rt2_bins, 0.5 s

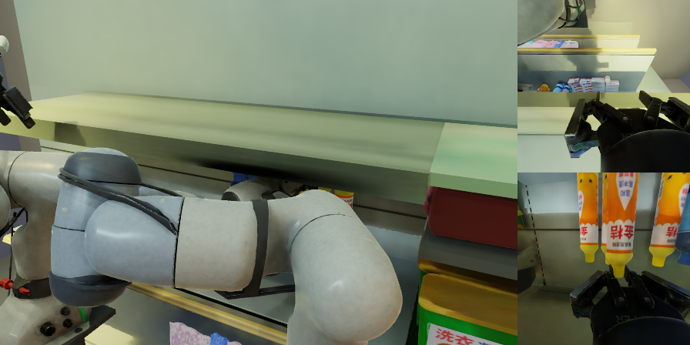R 528 -84 237, 99 -14 -10, 14 99 -2, 28. L 133 523 398, 47 0 -88, -3 100 -1, 88. Camera -440 -424 600, 84 43 -32, 46 -89 0

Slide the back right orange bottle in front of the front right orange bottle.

0 131 92 128 128 127 110 254 128 128 128 128 128 128 0
